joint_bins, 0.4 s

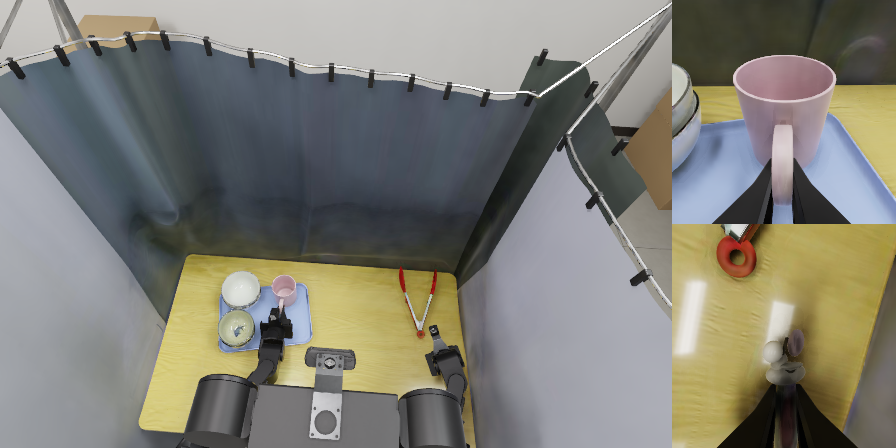R joints 12 12 -20 -109 -5 34 76, 287 -347 40, 37 -14 -92, 29 -92 26, 14. L joints -7 -18 -28 97 16 28 -7, 405 181 60, 96 -1 -26, -2 -100 0, 11. Camera -137 -8 1357, 57 2 -82, 7 -100 2

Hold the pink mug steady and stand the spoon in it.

128 127 128 129 129 127 128 0 128 128 128 128 128 128 128 0
